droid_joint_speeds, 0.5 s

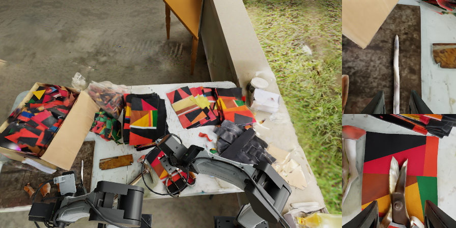R joints 53 92 59 -29 7 11, 243 64 92, 37 31 -88, 65 -76 1, 45. L joints 88 68 27 -30 51 66, 137 429 79, 79 18 -59, 23 -97 1, 25. Camera -122 45 970, 56 1 -83, 2 -100 0

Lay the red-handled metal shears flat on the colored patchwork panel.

[0.00, 0.00, 0.01, -0.01, 0.01, 0.01, 0.54, 0.00, 0.00, 0.00, 0.00, 0.00, 0.00, 0.75]
